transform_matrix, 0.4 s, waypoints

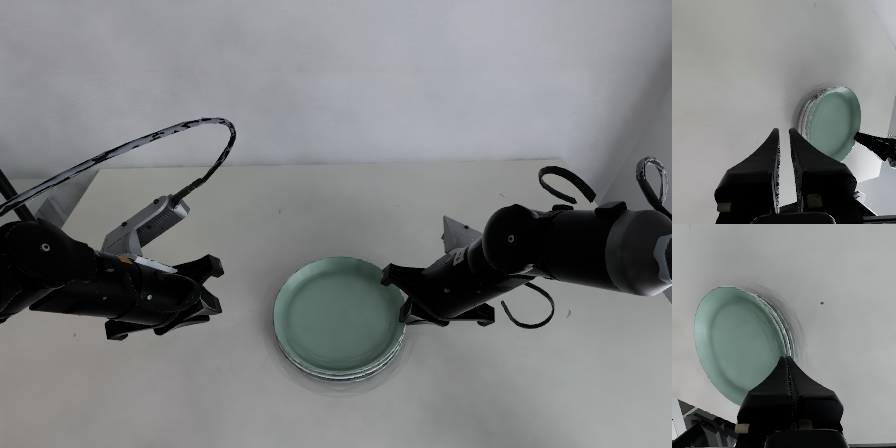R 295 -75 52, 20 41 -89, -13 -89 -43, 3. L 278 178 92, 38 -35 -85, 28 -84 47, 15. Camera 10 9 507, 71 2 -71, 1 -100 -2
right matrix: 0.971 -0.127 0.204 0.295 -0.202 -0.892 0.405 -0.075 0.130 -0.434 -0.891 0.052; gripper: 0.003
left matrix: 0.880 0.281 0.382 0.278 0.420 -0.836 -0.353 0.178 0.220 0.471 -0.854 0.092; gripper: 0.015

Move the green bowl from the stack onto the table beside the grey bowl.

right matrix: 0.961 -0.099 0.257 0.294 -0.206 -0.878 0.431 -0.077 0.183 -0.468 -0.865 0.078; gripper: 0.000
left matrix: 0.880 0.282 0.382 0.278 0.421 -0.835 -0.353 0.177 0.220 0.472 -0.854 0.092; gripper: 0.014
